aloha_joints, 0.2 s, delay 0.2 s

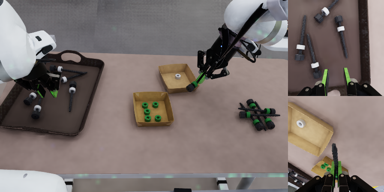R joints 25 4 1 -122 29 130 56, 491 -98 103, -7 40 -91, -75 -63 -22, 8. L joints -3 -31 7 -161 -13 144 23, 412 406 103, 25 -18 -95, -15 -98 15, 35. Camera -256 197 709, 73 -10 -67, -7 -99 8
[-0.058, -0.539, 0.120, -2.807, -0.233, 2.521, 0.394, 0.40, 0.434, 0.063, 0.025, -2.130, 0.508, 2.270, 0.984, 0.09]

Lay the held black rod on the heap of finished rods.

[0.117, -0.649, -0.005, -2.954, -0.101, 2.653, 0.222, 0.40, 0.385, -0.018, -0.019, -2.230, 0.518, 2.192, 0.922, 0.00]
